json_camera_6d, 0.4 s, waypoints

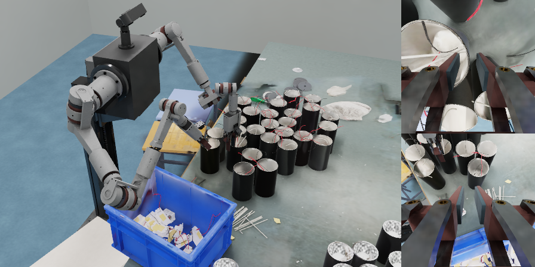R 23 47 1717, 46 46 75, 60 46 -65, 16. L 144 62 2029, -1 82 57, -73 39 -57, 26. Camera 1347, 0 -83 -56
{"right": {"position": [0.023, 0.047, 1.717], "rotation": [0.648, -0.759, 0.068, 0.603, 0.457, -0.654], "gripper": 0.016}, "left": {"position": [0.144, 0.062, 2.029], "rotation": [0.688, 0.417, -0.594, -0.726, 0.387, -0.569], "gripper": 0.026}}

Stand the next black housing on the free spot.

{"right": {"position": [0.023, 0.047, 1.717], "rotation": [0.648, -0.759, 0.067, 0.603, 0.457, -0.654], "gripper": 0.018}, "left": {"position": [0.144, 0.028, 2.004], "rotation": [0.686, 0.416, -0.597, -0.728, 0.385, -0.567], "gripper": 0.026}}
